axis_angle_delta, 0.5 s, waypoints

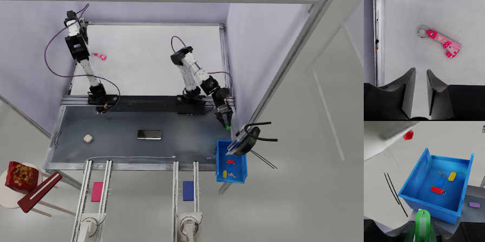R -279 -502 195, -84 -35 -40, -31 94 -17, 22. L 390 451 156, 41 8 -91, 19 -98 0, 16. Camera -867 -251 1406, 45 1 -89, 1 -100 0

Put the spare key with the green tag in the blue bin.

right position: -11.5 1.3 -2.6; rotation: -0.47 0.45 -0.76 23.2; gripper: 0.0
left position: 0.0 0.0 0.0; rotation: -0.36 0.91 0.19 0.1; gripper: 1.7
